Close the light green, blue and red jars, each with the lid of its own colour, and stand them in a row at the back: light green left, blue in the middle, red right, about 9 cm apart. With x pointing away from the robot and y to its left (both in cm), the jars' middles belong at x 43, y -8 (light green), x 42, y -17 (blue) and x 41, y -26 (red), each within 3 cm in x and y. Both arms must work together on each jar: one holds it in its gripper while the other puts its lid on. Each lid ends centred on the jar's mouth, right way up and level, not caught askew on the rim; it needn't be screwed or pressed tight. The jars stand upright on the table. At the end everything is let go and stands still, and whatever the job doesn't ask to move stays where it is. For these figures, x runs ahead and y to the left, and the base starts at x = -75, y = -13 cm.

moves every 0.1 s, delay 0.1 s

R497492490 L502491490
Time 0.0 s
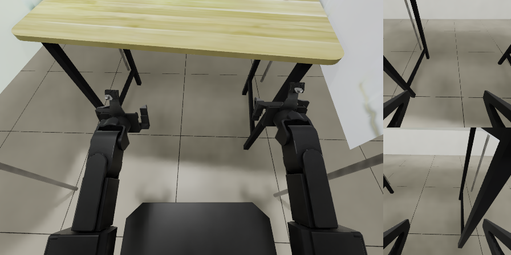C560 R565605337501535594600500499100e574605216 L450611336502540592600501498099e437605215

R496486479498500500500 L504480481
R492474464 L507466467
R489471455498500501500 L509459460501499500500
R486467451 L510453457
R486462454500500501500 L512450459503500499500
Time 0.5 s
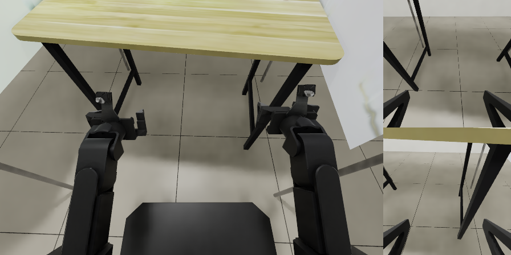C560 R561594322501538592600499499100e572605207 L452599321500543590600501500099e439604206

R487458457498500501500 L510449461
R488455461497500501500 L511447464501500499500
R492445475498500501500 L510441475499501499500
R495442485496500501500 L508434485499501499500
R499432499500500500500 L505426499502501500500
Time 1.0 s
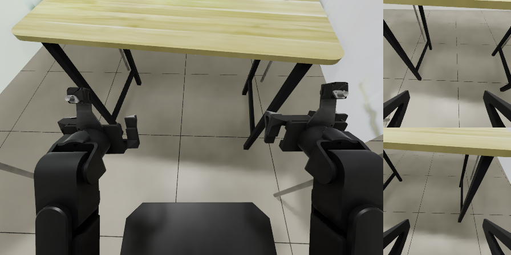C560 R557578305501550587600499499100e569604204 L454581306499552586600501501099e441604203

R499445504503500501500e504502565 L505441503504501500500
R499469503504500501500 L504465503505501499500
R499491499 L504477498e500491517
R501485499e504488505 L504482499e500488505
R501483498e504485507 L504476501503501500500e500485507
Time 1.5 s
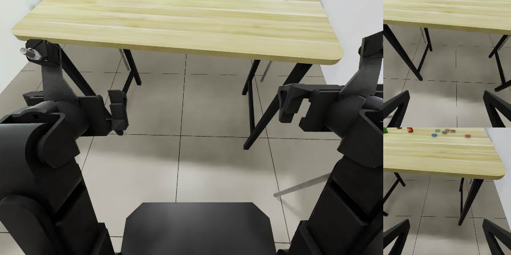C560 R557561306500548588600501499100e569606225 L455564306499552585600500501099e441606224

R502480500e503483504 L503480499e500483500
R502480501e503482502 L503480500e500483499
R502482500e503482501 L503480500e500483499
R502483500e503483501 L503481499e500483499
R502483500e503483501 L503481499e500483499
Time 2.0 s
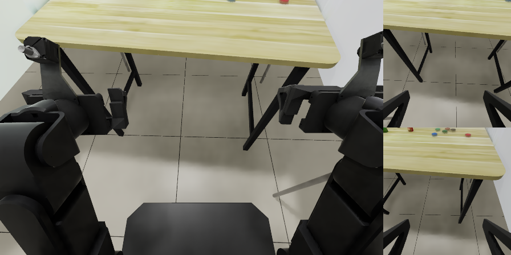C560 R555563306500549587600501500100e568608226 L454565306499552586600499501099e440607225

R502484500e503483501 L503479499e499483503
R502484500e504486503 L503482499e499486503
R501482500e503486504 L502478500e499486506
R501484500 L502481500
R501485500 L502482500
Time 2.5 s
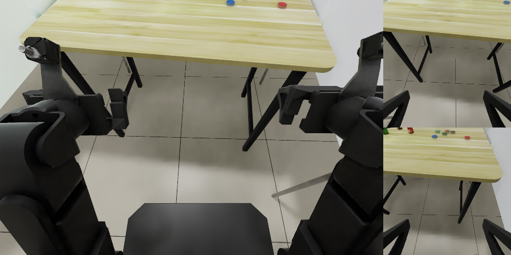C560 R557565311500550587600501500100e570610231 L455567311499552585600499502099e442610229

R501485500 L502482500
R501486500 L502482500
R500486501 L502483500
R500487501 L502479500
R500486500 L502482500
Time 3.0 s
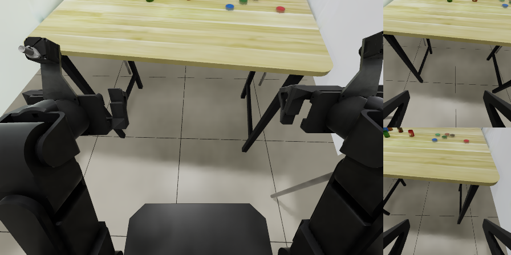C560 R554565306501549587600500499100e567610226 L452568307500552585600499501099e438610226

R500485500 L502479500
R500487500 L502483500
R500487500 L502483500
R500487500 L502484500
R500487500 L502483500
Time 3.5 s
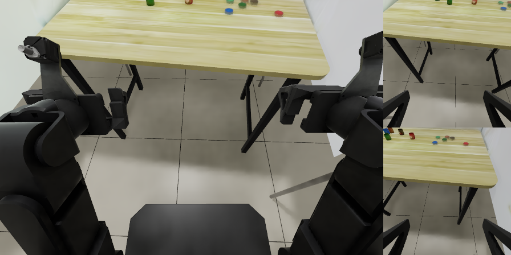C560 R556563305500549587600500500100e570609226 L454566305499552585600499502099e441608224

R500487500 L502484500
R500487501 L502482500
R500488501 L502485500
R500487500 L502482500
R500489501 L502485500
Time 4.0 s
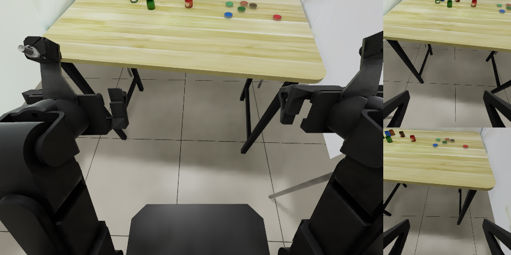C561 R554566306500549587600500500100e568612227 L453569306499552585600499502099e439612225

R500490500 L502486500
R500490500 L502486500e498488499
R500490500 L502486499
R500489500 L502485499
R500489500 L503482499
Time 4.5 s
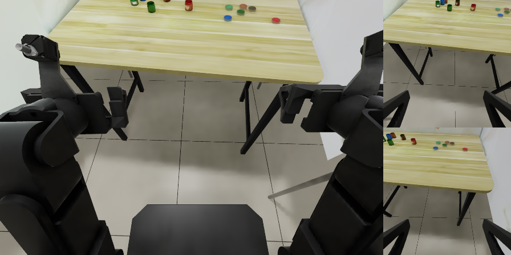C560 R556563306501549587600500498100e568609227 L454565308500551586600499500099e439609227

R500489499 L502485499
R500488499 L502482499
R500489499 L502485499
R500489500 L502484500
R500489500 L502485499
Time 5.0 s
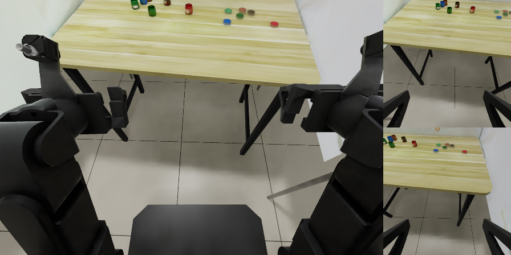C560 R556562309499549587600500501100e570608230 L454564308498551586600499503099e441608227

R500489500 L502485499
R500489500 L502485499
R500489500 L502483499
R500490500 L502486499
R500489500 L502484500
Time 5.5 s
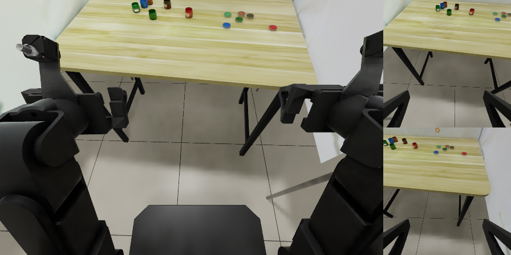C560 R557564308500549587600500499100e570610229 L455566308500551586600499501099e441609228

R500491500 L502487500
R500492500 L501487500
R500491500 L501487500
R500490500 L501486500
R500489500 L501485500
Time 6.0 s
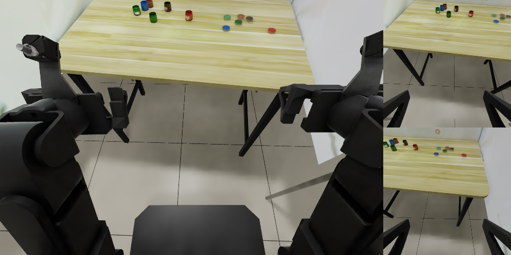C561 R552566308500549587600500499100e565612229 L450568309500551586600499501099e436612228

R500489500 L501482500
R500489500 L501485500
R500487499 L501482500
R500489500 L500485500
R500490499 L500485500
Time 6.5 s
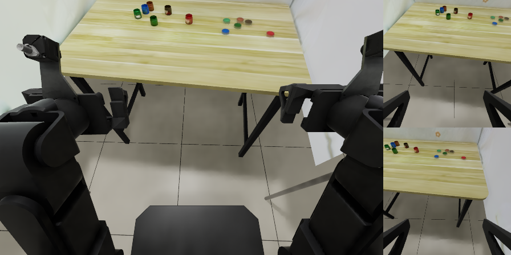C560 R554566308500548588600500500100e567612229 L452568308500551586600499501099e438612228

R500490499 L500486500
R500490499 L500485500
R500490500 L500486500
R500490500 L500483500
R500491500 L500486500
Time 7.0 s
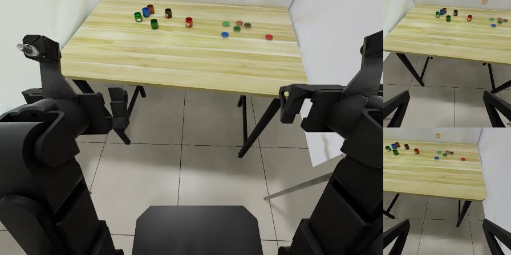C561 R556563306500548587600500500100e570609226 L455565305500551586600499501099e441609225

R500489499 L500484500502501501500
R500491499 L500487500
R500492500 L500489500
R500491500 L501488500
R500490500 L500489500
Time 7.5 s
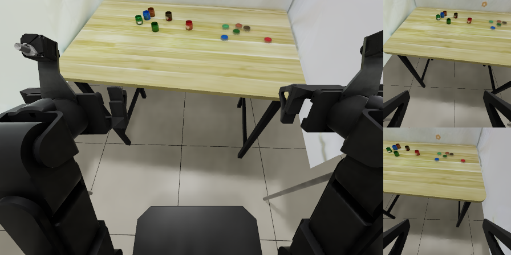C560 R556564305501549587600500499100e568610226 L454566306501551586600499500099e439610226

R501489500 L501488500
R501489500 L501488500
R500489500 L501488500
R500487500501500500500 L501486500
R500490500500500500500 L501488500
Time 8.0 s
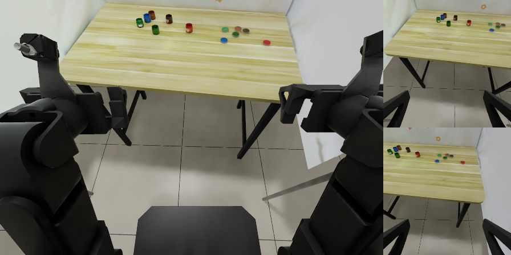C560 R555561306500548587600500499100e568608227 L453563307500550586600499500099e438607226

R500493499 L500490500
R501492500 L501490500
R501490500 L501490500
R500489500 L501489499
R500489500 L501489499
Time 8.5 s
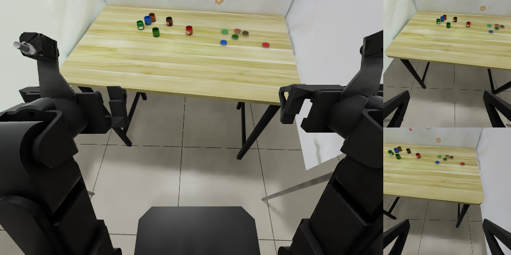C560 R556563306500549587600500500100e570609227 L455564306500550586600500500099e440609226

R501489500 L500487500
R501491500 L501490500
R500489500 L500487500
R500491500 L501490500
R500490500 L500488500
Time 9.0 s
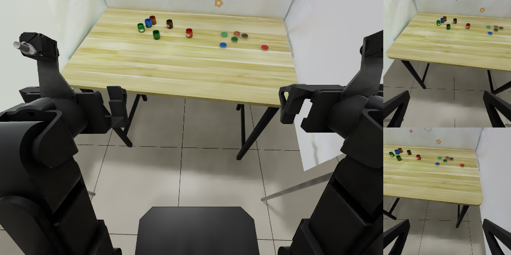C560 R556563307500549587600500500100e570609228 L455564307499550586600500501099e440608227

R501489500 L501488500
R501489500 L500488500
R500489500 L501488500
R500490500 L500488500
R500489500 L501489500
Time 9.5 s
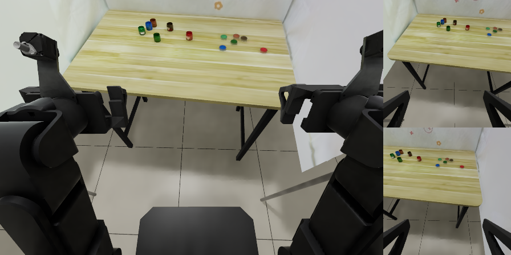C560 R553564308499549587600500501100e568610229 L452565307499550586600499501099e437610227

R501488500e501489501 L500486500e494488503
R501489500 L501488500
R500489500 L500488500
R500489500 L500487500
R500489500 L500488500
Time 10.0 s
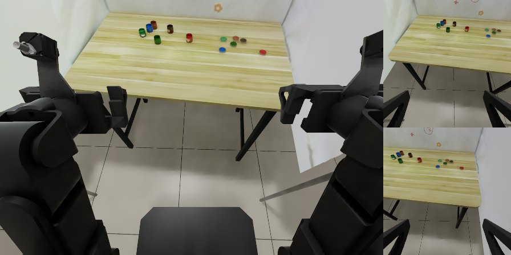C561 R552562310500549587600500500100e566608231 L451564310500550586600499500099e434608231

R500490500 L500488500
R500490500 L500488500
R501489500e500486498 L501486500e499486501
R501489500e501488499 L501488500e500488500
R501487500e500487500 L501485500e499486502
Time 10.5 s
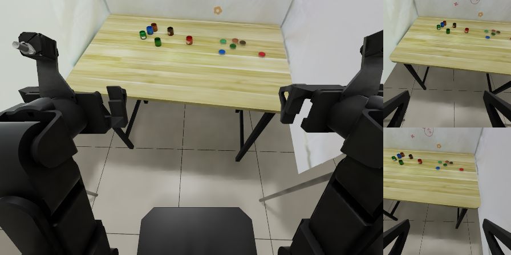C560 R555562307500548587600500500100e569608228 L453563307499550587600499501099e437607227

R500489500 L501487500
R501489500 L500487500
R500489500 L500487500
R500490500 L500488500
R501490500 L500488500
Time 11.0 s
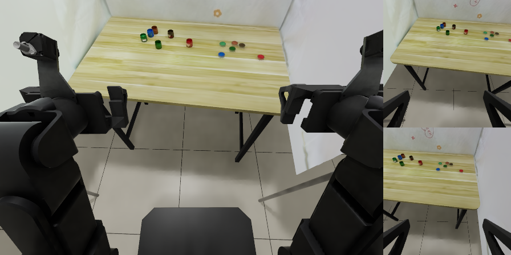C560 R554563307500549587600500500100e568609228 L453564306500550587600499501099e436608227

R501490500 L499488500
R500490500 L500488500
R500493500 L500491500
R501496500 L500494500
L500496500
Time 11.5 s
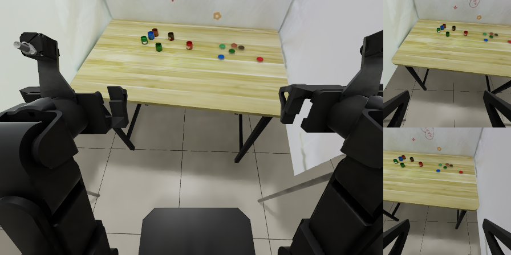C560 R555564305500549587600500500100e569610226 L454565306501550587600500500099e437609227

L500497500
L500497500
L499498500
L499498500
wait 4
B505502497
B509503496
B514505494
B518506494
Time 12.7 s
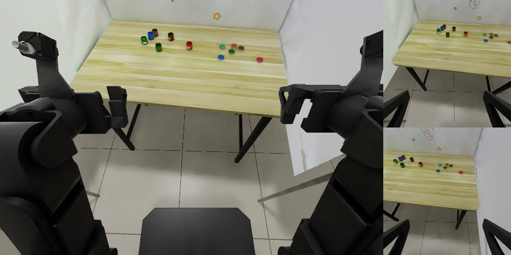C560 R555564306500549587600500499100e569610227 L454565306500550587600500500099e436609227

B519507494
B520507494
B519507494
B519507494
B519507493
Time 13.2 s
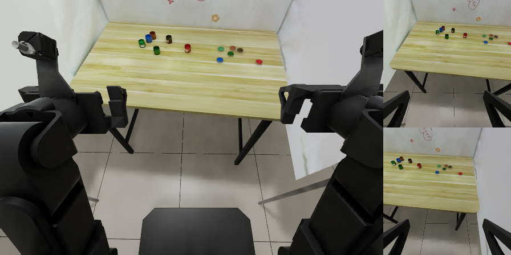C561 R556565310500549587600500500100e570611231 L455565310500550587600500500099e437610231

B519508494
B520508493
B520508494
B520508494
B520507493
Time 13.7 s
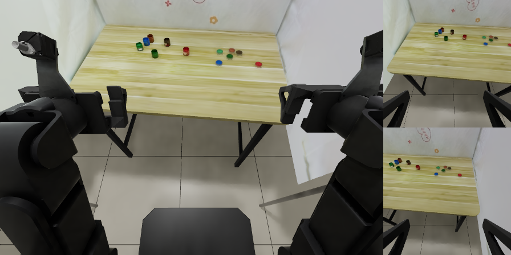C560 R555563307501549587600500499100e568609228 L454563308501550587600500499099e436608229

B519507494
B519507494
B519507494
B519508493
B519508494
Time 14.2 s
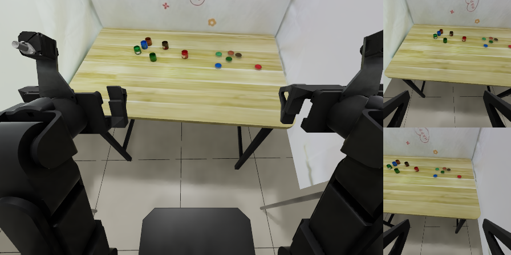C561 R556564306500549587600500500100e569610227 L455565306500550587600500500099e437609227

B520508493
B520507494
B520507494
B520507493
B519507494
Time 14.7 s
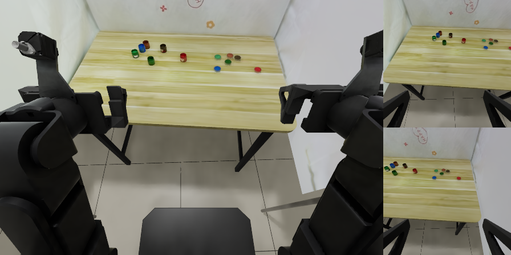C561 R559563307501549587600500499100e572609228 L458564308501550587600500499099e440608229

B519508494
B519508494
B519508494
B519508493
B519507493
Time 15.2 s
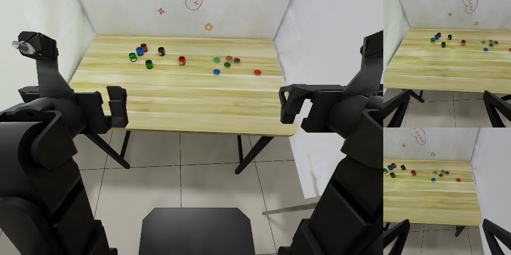C561 R556561311500549587600500500100e569607232 L455562311500550587600500500099e437607232

B519507493
B519507494
B520507494
B520508494
B520508494
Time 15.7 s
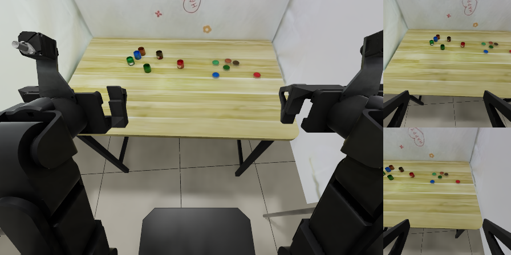C561 R559567309501549587600500499100e572613229 L458568309501550587600500499099e439612230

B519508494
B519508494
B519507494
B519507494
B519507493
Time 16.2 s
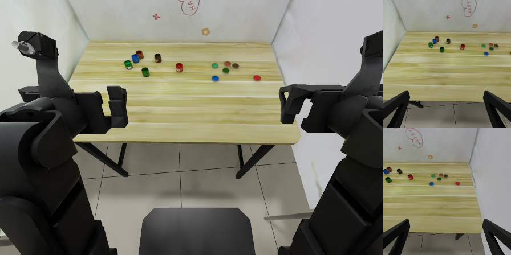C561 R556564307501549587600500499100e569610228 L454564308500550587600500500099e436609229

B519507493
B519508493
B519508494
B520508494
B520507494
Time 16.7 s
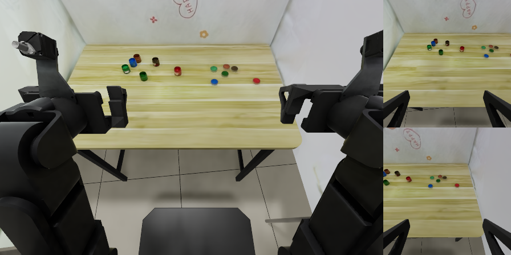C560 R555564306500549587600500500100e569610227 L454565306500550587600500500099e436609227

B520507494
B520507494
B519507494
B519508494
B519508494
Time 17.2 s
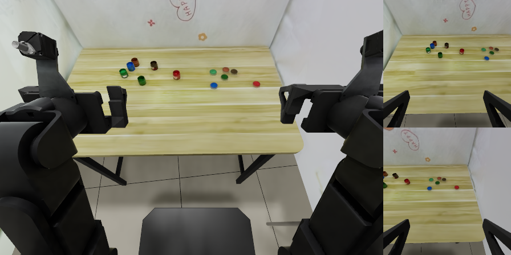C560 R555562305501549587600500499100e568608226 L454563306501550587600500499099e436607227

B519508493
B519508494
B519507493
B519507494
B519507494
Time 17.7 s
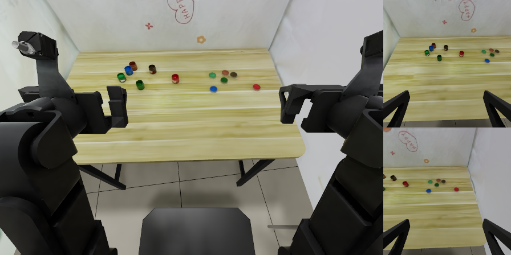C560 R554562307500549587600500500100e568608228 L453563307500550587600500500099e436607228

B519508494
B519508493
B519508493
B520508493
B520507494
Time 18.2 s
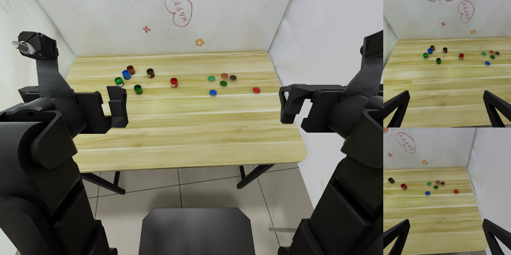C560 R554565305500549587600500500100e567611226 L453566306500550587600500500099e435610226

B520507494
B519507494
B519507494
B519508494
B519508494
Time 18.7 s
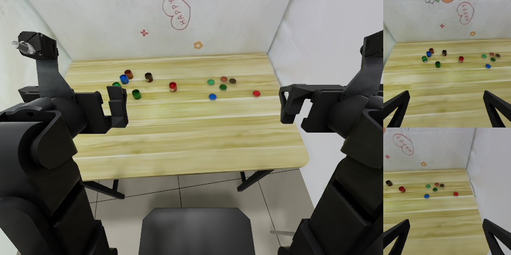C560 R556562304500549587600500500100e570608225 L455563304500550587600500500099e437607224

B519508493
B519508494
B519507494
B519507494
B519507494
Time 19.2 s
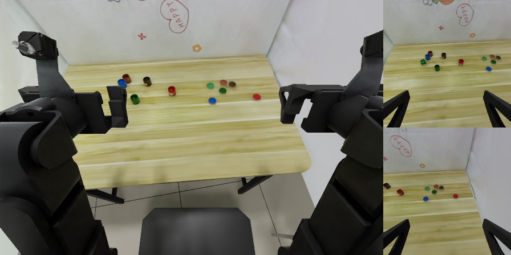C560 R558563304500549587600500500100e572609225 L457564304500550587600500500099e439608225

B519508493
B519508493
B519508493
B519508494
B519507494
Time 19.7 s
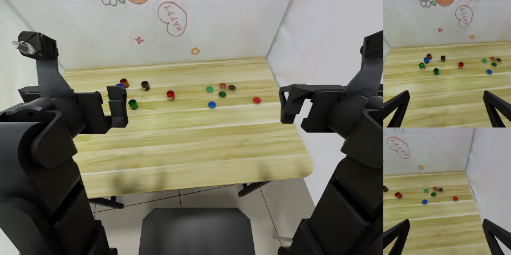C561 R556562310500549587600500500100e570608231 L455562310500550587600500500099e437607230

B519507494
B519507494
B520508494
B520508494
B520508493
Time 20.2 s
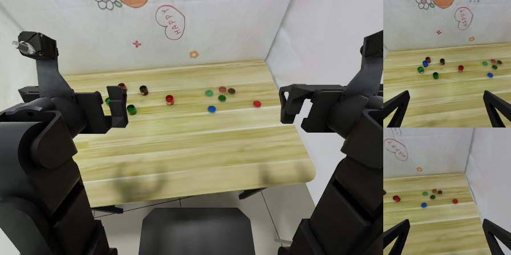C561 R554564305501549587600500499100e567610226 L453565306501550587600500499099e434609227

B519508494
B519507494
B519507493
B519507494
B519508493
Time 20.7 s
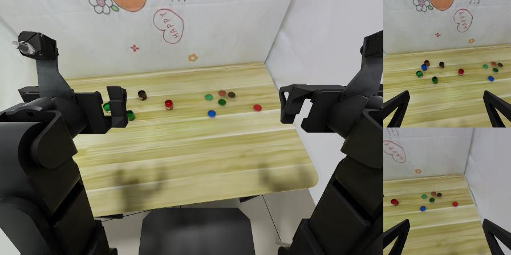C559 R559562310500549587600500500100e572608231 L457563310500550587600500500099e440607231

B519508493
B519508494
B519508494
B519507494
B519507494
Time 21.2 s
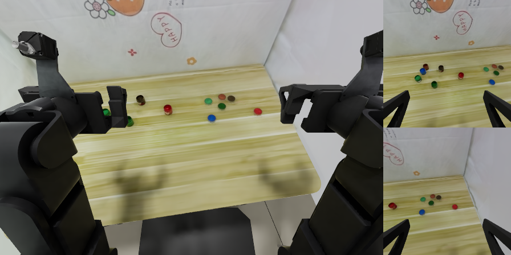C560 R556562307501549587600500499100e570608228 L455563308501550587600500499099e437607229

B519507494
B519508494
B519508494
B519508494
B519508493
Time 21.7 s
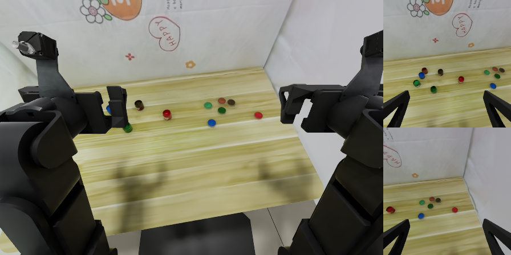C560 R557563310501549587600500499100e570609231 L456564311501550587600500499099e438608231

B519507493
B519507493
B519507494
B514506496
B510505497
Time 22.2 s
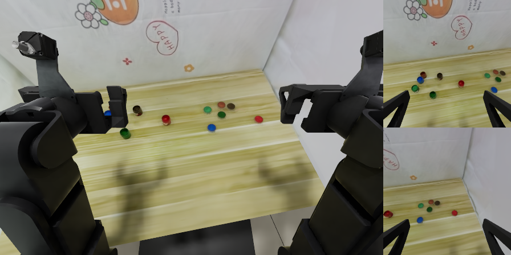C560 R559564312500549587600500499100e573610232 L458565312500550587600500500099e440609232

B505503499
hold
hold
hold
R502510504499498500500 L502511504500503500500
R504522509498496500500 L504524508500507500500
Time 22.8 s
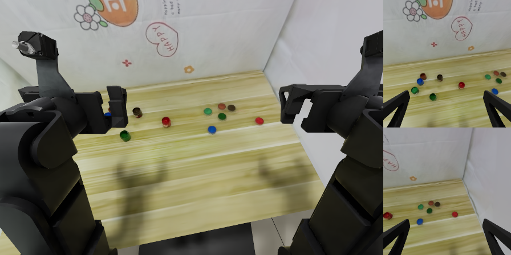C560 R555563308499547588600501501100e570609228 L455563308501548588600500499099e436608227

R510538511494496498490 L504542507495508501491
R511543511493496498490 L502547507494508501491
R510540511494496499495 L503543508496508501495
R510540511494496499495 L499544508496507502494
R511540511494496499494 L501545507495508500493
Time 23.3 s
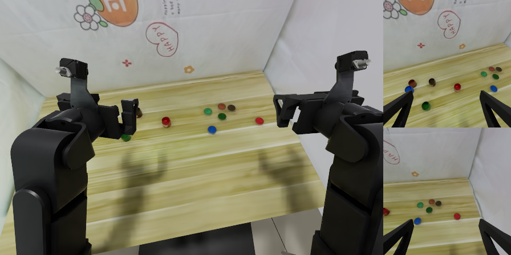C560 R557576314491549587600501510088e579607218 L459577313515546588599500483088e428606216

R511540511494496499500 L499545507495507501500
R511541511494496498494 L500544508496507501494
R510541511494496498494 L501545508496507501494
R511541510494496499500 L502546506495507501500
R511541510495496499494e520491497 L504547505495509500493
